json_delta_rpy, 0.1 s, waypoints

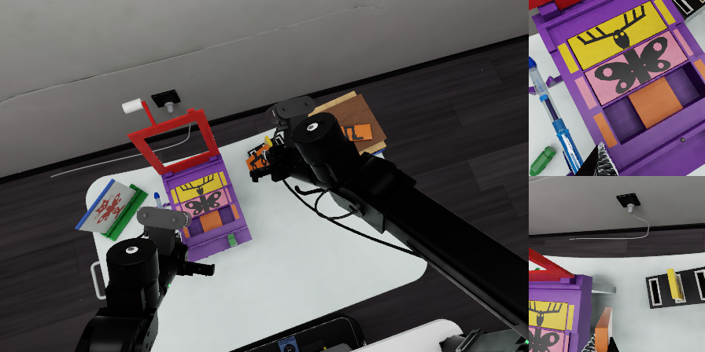R 469 -81 207, 56 39 -73, 7 -90 -42, 6. L 385 133 164, 50 -28 -82, -49 -87 0, 0. Camera 303 -3 807, 21 -9 -97, -34 -94 1

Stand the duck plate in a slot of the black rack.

{"right": {"position": {"x": 42.0, "y": 10.2, "z": -74.0}, "rotation": {"roll": -25.6, "pitch": 4.6, "yaw": 6.3}, "grip": 0.00}, "left": {"position": {"x": 0.3, "y": -0.5, "z": 1.2}, "rotation": {"roll": 0.1, "pitch": -0.2, "yaw": -0.4}}}
